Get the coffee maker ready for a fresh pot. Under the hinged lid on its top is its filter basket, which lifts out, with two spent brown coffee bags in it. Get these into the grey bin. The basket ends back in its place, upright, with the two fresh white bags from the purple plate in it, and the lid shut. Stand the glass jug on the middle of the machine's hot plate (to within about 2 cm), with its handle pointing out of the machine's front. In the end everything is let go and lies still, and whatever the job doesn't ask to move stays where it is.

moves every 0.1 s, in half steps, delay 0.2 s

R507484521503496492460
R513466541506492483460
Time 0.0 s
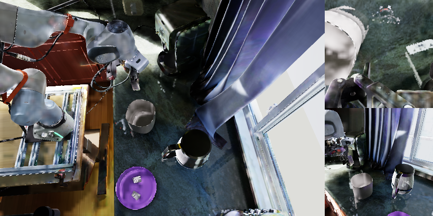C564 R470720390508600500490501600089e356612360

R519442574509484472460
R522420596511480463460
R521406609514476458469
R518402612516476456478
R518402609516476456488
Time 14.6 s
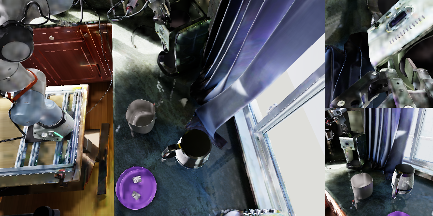C564 R508674439542591498532488594023e384616369

R510472510500504494500
R510472510500504494500
R508476511
R504484513
R501492510
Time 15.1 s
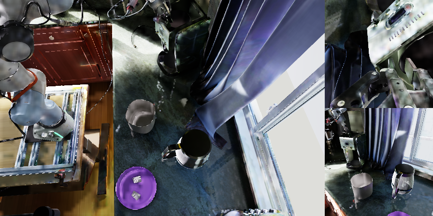C564 R509672439543590497533487594023e384616369

R503500506
hold
hold
hold
hold
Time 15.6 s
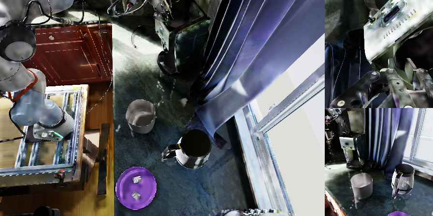C564 R509671441544590497533487593023e385616369

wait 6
R507514499
R516532499
R524548499
R530560502
R527558504
R524552504
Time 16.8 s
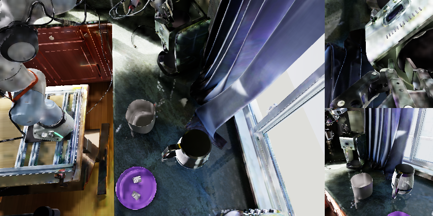C564 R511674440543590496534488593023e387617370

R514534506
R506522503
R501512504
R500508503
R500508503504500499477
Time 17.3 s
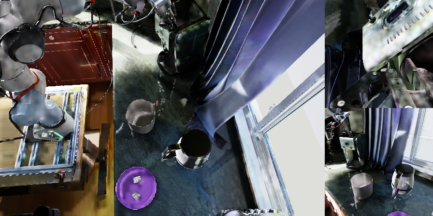C564 R515681440543590496533488594023e390618370

R500508503504500499477
R499506501504500499480
R499504501501500499490
R496502499500502500494
R496502499500502500494
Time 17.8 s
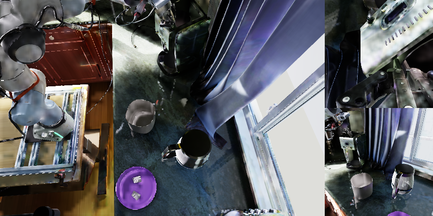C564 R515681440544590497533486593006e390618370

R494502497500500500494
R496502499
R496502499
R497502497
R497502497
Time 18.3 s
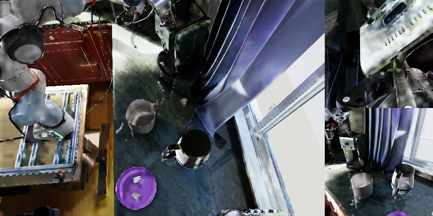C564 R515681441544590498533486593006e390618370

R497472497
R497442497
R496404496
R496372499
R496354504
R496350507
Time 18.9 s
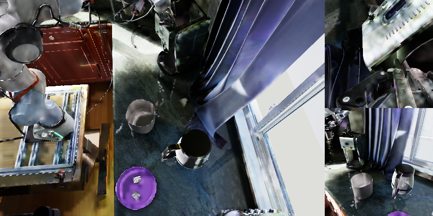C564 R515676439545589497534486593006e389618370

R482356496506504509494
R468364481510510516494
R453402464513516518494
R442434453514518520494
R437462445514520520494
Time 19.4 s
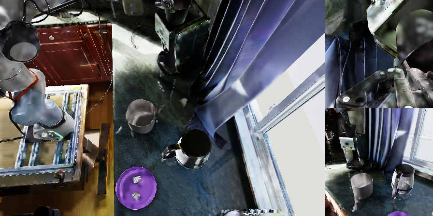C564 R511654437543590495539486591006e387617370

R452478455511516517494
R448492450510518516494
R441504446511520517494
R431510436513524518494
R442504447510518513494
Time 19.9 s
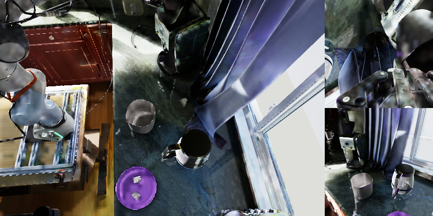C564 R501647428532595498552485584006e381615368

R442510445513518513494
R439518445515518513494
R435528437518520516494
R449520449514516511494
R454526450517514511494
